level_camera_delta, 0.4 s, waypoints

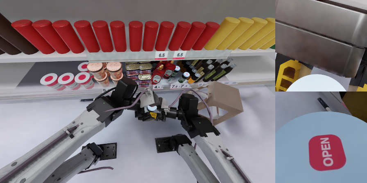R 87 424 125, -89 36 27, 29 1 96, 44. L 91 375 119, 89 46 2, 7 -8 -99, 72. Camera 572, 3 87 48, 100 -4 0

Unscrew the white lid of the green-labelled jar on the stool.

R500497499501499501489 L502494505507538495501
